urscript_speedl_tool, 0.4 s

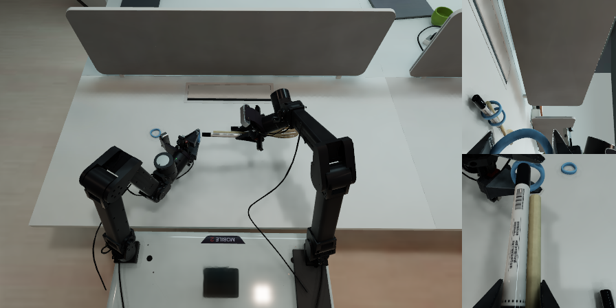R 29 828 532, -84 53 0, 1 1 100, 25. L -120 843 534, 47 6 88, 4 -100 5, 41. Camera 966, 0 88 48, 100 0 0

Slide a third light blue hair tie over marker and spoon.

speedl(in_tool([0.000, 0.000, 0.000, 0.00, 0.00, 0.00]), a=5) # right
rq_move(255) # right
speedl(in_tool([0.000, 0.001, 0.000, 0.00, 0.00, 0.00]), a=5) # left
rq_move(255) # left
